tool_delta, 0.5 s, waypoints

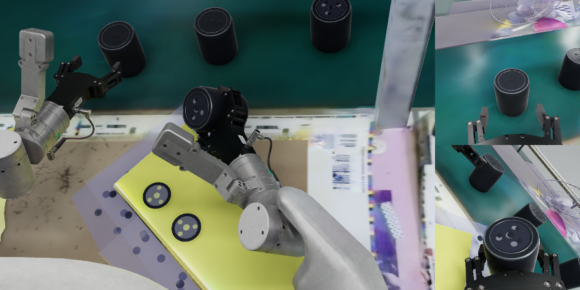R -121 745 485, -37 27 89, 60 -66 45, 70. L -325 739 594, 28 34 90, 96 0 -29, 70. Camera 832, -13 86 49, 99 15 0

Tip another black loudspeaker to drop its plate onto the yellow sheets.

R508493495503504477459 L500499500500500500501
